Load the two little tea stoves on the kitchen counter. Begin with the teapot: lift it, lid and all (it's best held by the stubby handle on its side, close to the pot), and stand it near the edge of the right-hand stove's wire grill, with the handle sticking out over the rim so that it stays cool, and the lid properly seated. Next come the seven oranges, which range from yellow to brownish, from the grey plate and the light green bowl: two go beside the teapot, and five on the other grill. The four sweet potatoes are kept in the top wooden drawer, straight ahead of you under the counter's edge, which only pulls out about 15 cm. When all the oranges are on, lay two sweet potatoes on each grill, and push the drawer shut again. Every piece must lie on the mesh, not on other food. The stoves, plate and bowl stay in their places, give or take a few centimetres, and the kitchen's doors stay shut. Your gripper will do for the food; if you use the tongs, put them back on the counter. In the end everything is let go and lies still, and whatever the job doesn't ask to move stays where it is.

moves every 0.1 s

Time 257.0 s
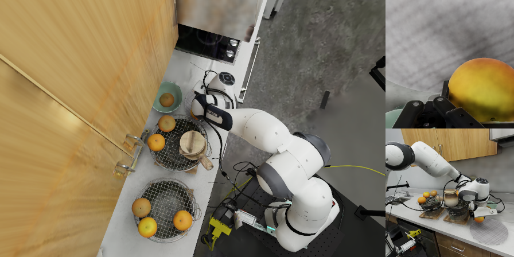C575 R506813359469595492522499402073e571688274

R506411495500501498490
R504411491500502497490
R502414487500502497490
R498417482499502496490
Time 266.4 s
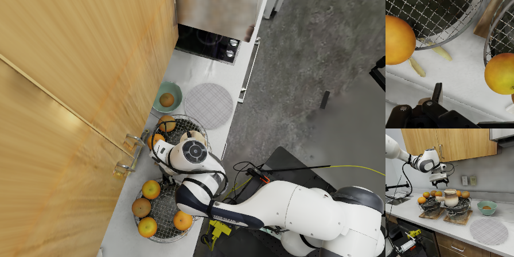C575 R465760282461592497522506403088e594671231

R526488533500507501500
R522492526500505501500
R520491528499505500500
R519490530499506500500
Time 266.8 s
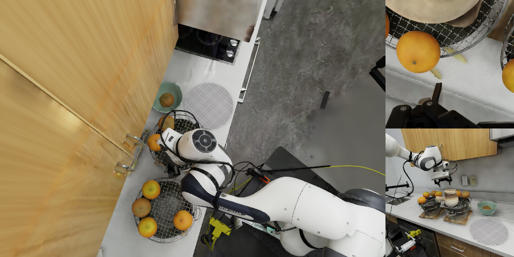C575 R471755292459591501514507401088e597671230

R519488536499507499500
R515490529499505499500
R511488531499505498500
R509488535500506497500
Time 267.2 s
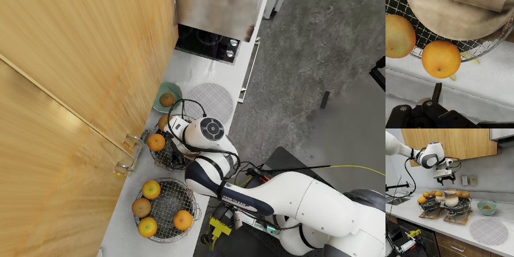C575 R476751302459591502507506400088e598671231

R509486542500507496500
R507492535500506496500
R505495539499506495500
R504499542499506494500
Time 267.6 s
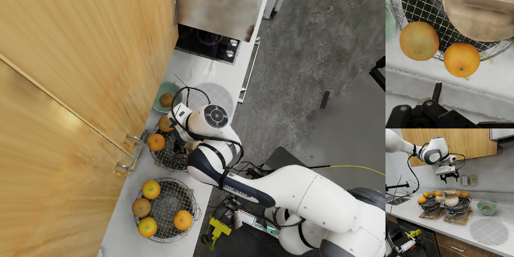C575 R479747310459591504502506400088e597671232

R505499549499507493500
R503501540499505494500
R504505542499505494500
R505509544499505494500
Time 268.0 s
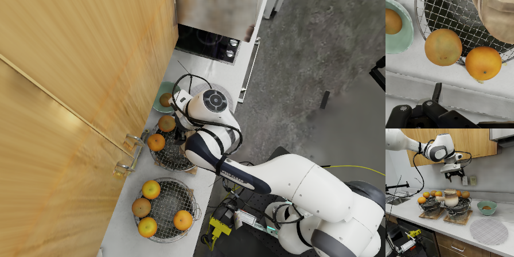C575 R481745322463593506495504400088e593671237

R506511546499506494500
R509517548498505495500
R511523547498505496500
R512526545498504496500
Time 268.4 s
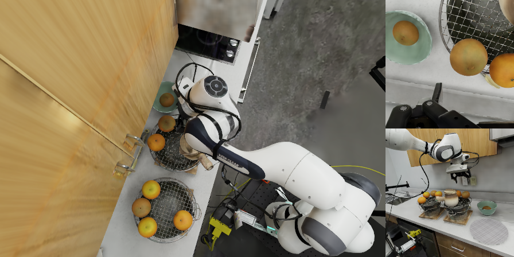C575 R485748334465593506489502401088e589672243

R514531542498503497500
R514534540499501499500
R514537539499501500500
R508528530
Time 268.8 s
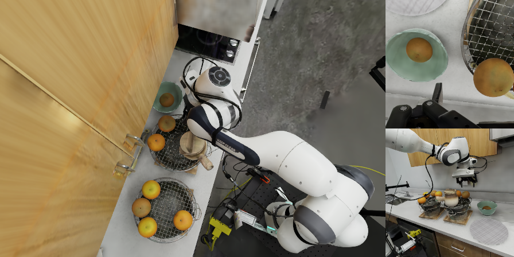C575 R491757344467594505485500401088e586673248

R507530528501500502500
R507532528501500503500
R509538530501500503500
R509533525
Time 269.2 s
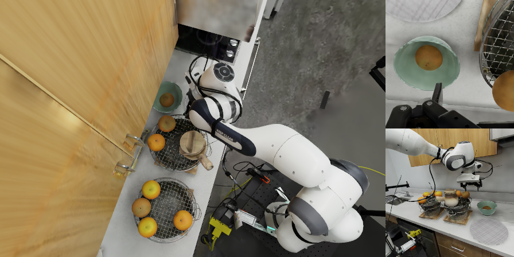C575 R494764351466594505483499401088e584675253

R510537525501500502500
R510539524501500503500
R511543526501500503500
R510536521
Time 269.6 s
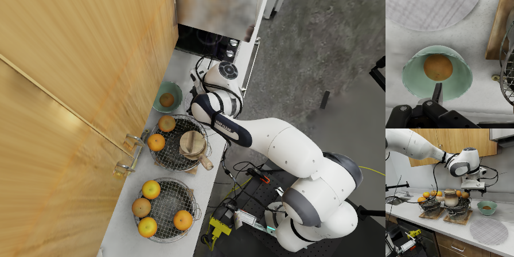C575 R497774357464593505481498402088e582677258

R509538522
R506540523501500501500
R505543524
R502547528501501500500
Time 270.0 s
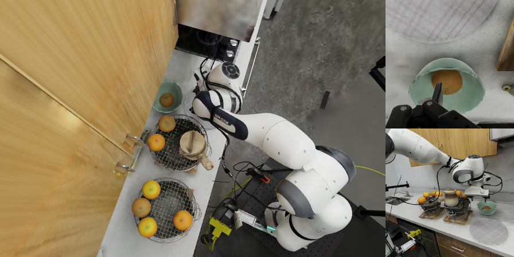C575 R500783362463593504480497402088e579680263

R497549531501502499500
R494538527
R485535527501502497500
R477533527500503496500
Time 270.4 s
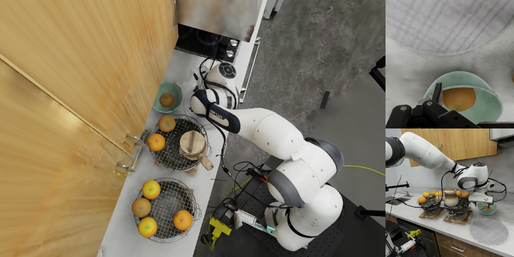C575 R500793367465594504478496403088e575684269

R466529527500504492500
R458528526499505489500
R463523520499504489500
R461519518499504488500
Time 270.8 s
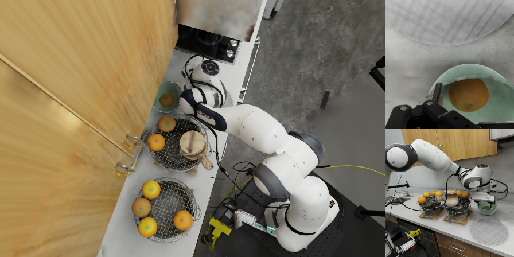C575 R489799372471596505473496404088e567692276

R462515517498504487500
R463512517498504487500
R473511515499503489500
R477512515500502490500
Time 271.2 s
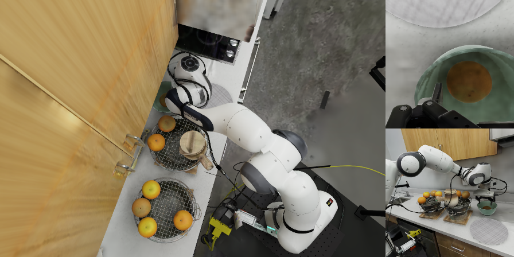C575 R479800374480598502470496405088e559700280

R481513513500502490500
R482512512500502491500
R483511511500502492500
R488511510501502493500
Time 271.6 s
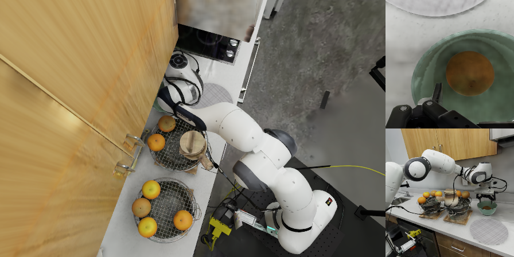C575 R473800376484599501468496405088e555706282

R491511509501501493500
R493512508501501493500
R493512507501501493500
R493513507501501494500
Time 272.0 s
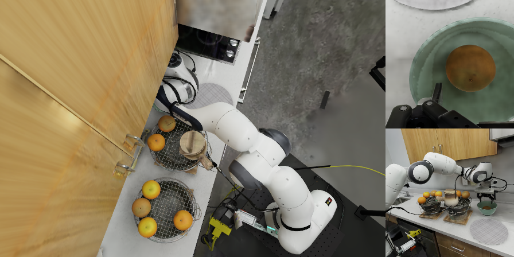C575 R470801377487599500467496406088e552711284

R492513506501501494500
R495513506501501494500
R498511506501501495500
R500510506502500495500
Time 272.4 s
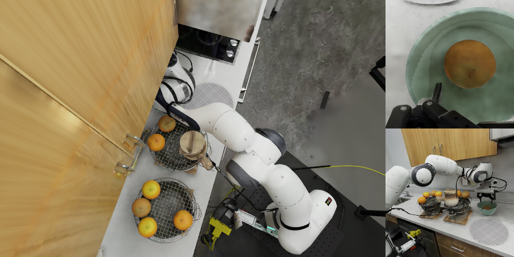C575 R468802377489599500466496406088e550715285

R502509505502500495500
R503509504502500496500
R503509503501500496500
R502508502501500497500
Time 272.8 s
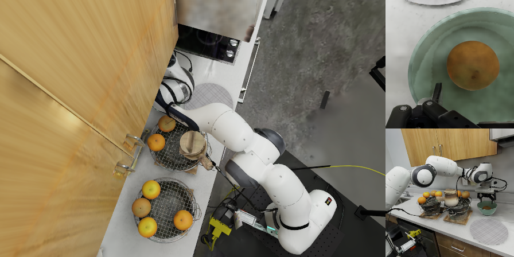C575 R468803378490600501466497406088e550716285

R501506502
R500503502
hold
hold
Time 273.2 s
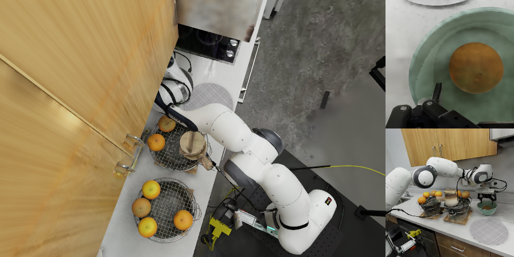C575 R468805378492600501466499406088e549718286

R501498499
hold
hold
hold
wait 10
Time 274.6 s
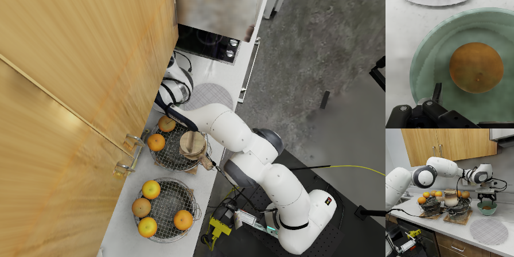C575 R469804378492600501466499406088e549717285

hold
hold
hold
hold
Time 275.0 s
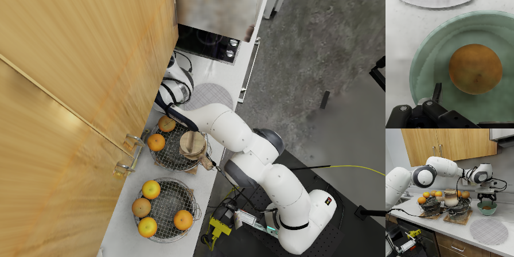C575 R469804378493600501466499406088e549717285

hold
R498501501
R496515501
R495529501501500500500
R494537502
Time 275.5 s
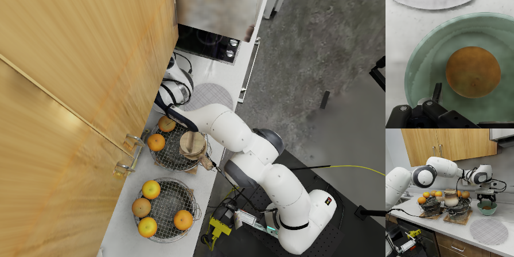C575 R469807377493600500466498406088e549717285

R494541505
R494537507
R494531508
R494523508
